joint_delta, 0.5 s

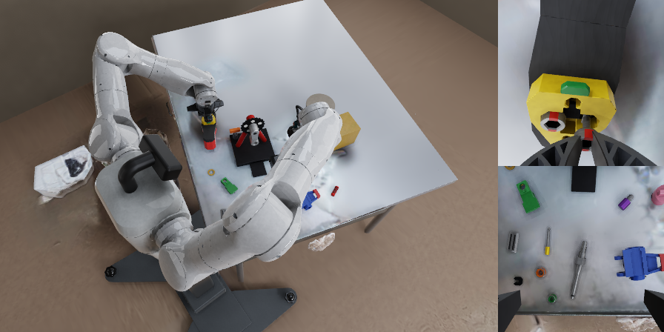R joints 64 -70 -65 -93 90 38 65, 391 -122 334, -5 21 -98, 94 -32 -12, 89. L joints -39 -30 64 -109 0 20 -64, 376 397 95, 8 32 -94, -93 37 4, 17. Camera -6 -449 1199, 30 41 -86, 81 -59 0

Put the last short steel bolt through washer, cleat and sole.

L501501500498494510502483
